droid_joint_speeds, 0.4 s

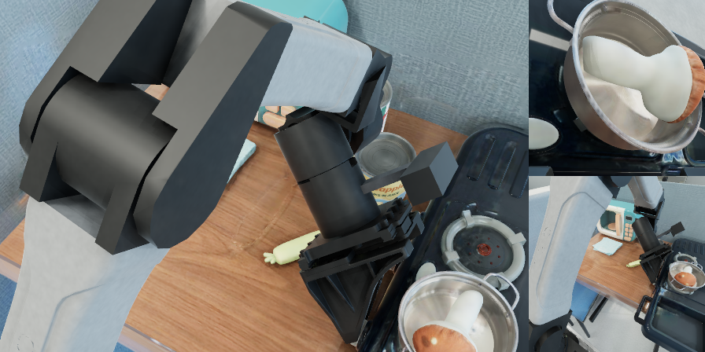R joints -7 130 89 -75 49 80, 298 -136 28, -38 -71 -60, -84 -1 54, 25. Camera 44 -185 588, 52 29 -80, 49 -87 0

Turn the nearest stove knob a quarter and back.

[0.00, 0.02, 0.04, -0.04, 0.00, 0.02, 0.74]
